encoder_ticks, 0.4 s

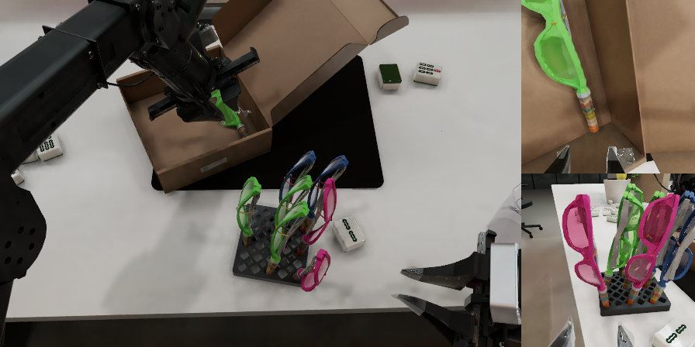R joints -10 83 7 44 -80 -33, 217 -170 105, 32 94 -10, 95 -32 2, 28. L joints -22 140 131 -62 18 -38, 490 46 84, 15 -41 -90, 20 -88 43, 22. Camera 72 3 603, 51 -1 -86, -1 -100 0
1932,2991,2129,2552,1134,1671,28,1794,3636,3539,1347,2248,1614,22

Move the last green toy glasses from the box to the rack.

1932,2991,2129,2552,1134,1671,28,1790,3697,3624,1291,2243,1536,21
